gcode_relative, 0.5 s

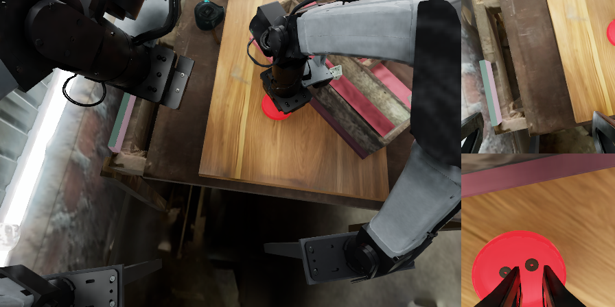R 341 -194 51, 6 -20 -98, -93 -36 2, 19. L 307 64 240, 40 -19 -89, -45 -89 -2, 91. Camera 54 2 598, 31 -10 -95, -13 -99 6

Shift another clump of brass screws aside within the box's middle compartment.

T1 G91 G1 X15.9 Y-22.0 Z76.6 A-0.1 B0.0 C-2.0 S21.5
